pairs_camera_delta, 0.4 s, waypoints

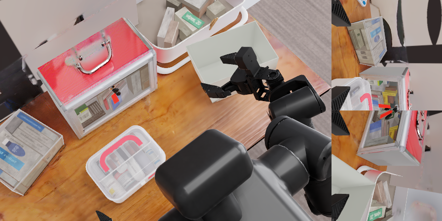R 133 -120 1252, -67 -19 72, 57 -75 34, 108. L -244 293 1093, -46 -65 61, 88 -42 22, 108. Camera 1305, 0 -41 -91

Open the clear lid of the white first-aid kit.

R: position x=-5 y=+11 z=-13 rotation rx=-7.9 ry=-6.0 rz=-2.2 grip=-15 | L: position x=+1 y=-3 z=+7 rotation rx=+0.3 ry=+8.0 rz=-3.6 grip=-23
